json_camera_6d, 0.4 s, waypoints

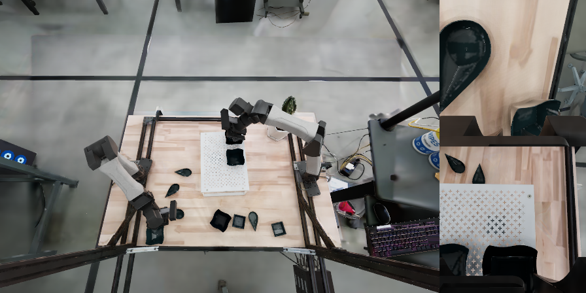R 78 -59 945, -51 36 78, -6 -92 38, 58. L -328 401 938, 14 74 66, 12 65 -75, 26. Camera 1051, 0 -39 -92
{"right": {"position": [0.078, -0.059, 0.945], "rotation": [-0.858, -0.145, -0.493, -0.063, -0.923, 0.380], "gripper": 0.058}, "left": {"position": [-0.328, 0.401, 0.938], "rotation": [0.982, -0.189, -0.001, 0.124, 0.649, -0.751], "gripper": 0.026}}

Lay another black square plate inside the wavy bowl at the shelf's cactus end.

{"right": {"position": [0.077, -0.058, 0.951], "rotation": [-0.862, -0.143, -0.486, -0.062, -0.922, 0.381], "gripper": 0.068}, "left": {"position": [-0.328, 0.404, 0.940], "rotation": [0.983, -0.184, -0.003, 0.120, 0.650, -0.750], "gripper": 0.000}}
